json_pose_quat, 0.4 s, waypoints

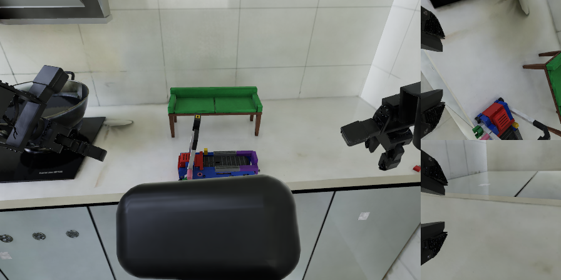R 506 -519 93, 37 -28 -88, 93 11 36, 40. L 483 273 174, 55 -32 -77, -50 -86 0, 55. Camera -67 20 562, 83 -7 -55, -8 -100 0
{"right": {"position": [0.506, -0.519, 0.093], "rotation": [0.238, 0.668, 0.705, 0.028], "gripper": 0.040}, "left": {"position": [0.483, 0.273, 0.174], "rotation": [0.088, 0.908, -0.245, 0.329], "gripper": 0.055}}

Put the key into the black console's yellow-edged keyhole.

{"right": {"position": [0.515, -0.649, 0.071], "rotation": [0.263, 0.516, 0.806, -0.120], "gripper": 0.039}, "left": {"position": [0.483, 0.272, 0.174], "rotation": [0.088, 0.908, -0.245, 0.328], "gripper": 0.056}}
